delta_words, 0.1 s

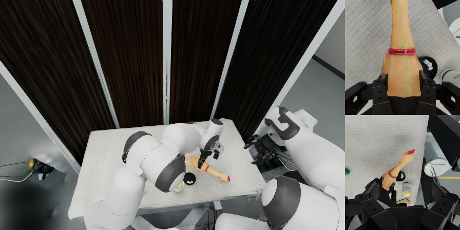R 427 763 473, -49 87 -6, 12 0 -99, 85. L 212 954 526, -12 97 -20, -52 -23 -82, 44. Camera 1071, 2 71 71, 100 -3 0

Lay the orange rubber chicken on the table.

R right 0 open 1 L left 4 up 3 away 1 tipaway 1 close 19
